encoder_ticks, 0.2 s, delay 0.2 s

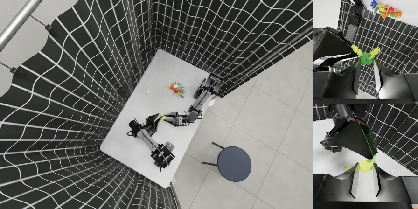R joints 92 98 40 60 59 -23, 141 83 176, 84 54 2, 50 -79 36, 30. L joints -13 89 54 -70 64 -95, 181 97 177, -30 -86 -42, 93 -17 -32, 30. Camera 118 252 1385, 10 -18 -98, -85 -52 1
3095,3158,2505,2726,2723,1790,30,1906,3059,2663,1255,2779,969,30

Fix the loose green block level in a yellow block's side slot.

3090,3155,2506,2720,2715,1790,0,1906,3059,2663,1255,2779,969,0
